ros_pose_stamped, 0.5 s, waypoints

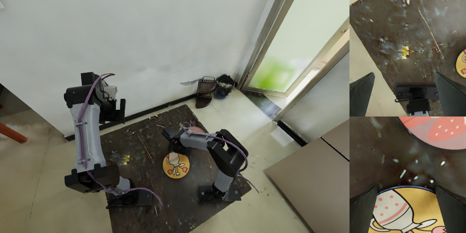R 237 -35 17, 36 -13 -93, -31 -95 1, 85. L 271 281 308, 45 2 -89, 1 -100 -2, 87. Camera -117 13 827, 62 -3 -79, -4 -100 1
right_pose: {position: {x: 0.2373, y: -0.0347, z: 0.0174}, orientation: {x: 0.969, y: -0.152, z: 0.190, w: 0.037}}
right_gripper: {position: 0.0847}
left_pose: {position: {x: 0.2712, y: 0.2811, z: 0.3079}, orientation: {x: -0.973, y: -0.002, z: -0.232, w: 0.011}}
left_gripper: {position: 0.0870}

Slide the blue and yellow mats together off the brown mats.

right_pose: {position: {x: 0.1926, y: -0.0076, z: 0.0147}, orientation: {x: 0.982, y: -0.020, z: 0.187, w: 0.009}}
right_gripper: {position: 0.0859}
left_pose: {position: {x: 0.2712, y: 0.2811, z: 0.3081}, orientation: {x: -0.973, y: -0.002, z: -0.233, w: 0.011}}
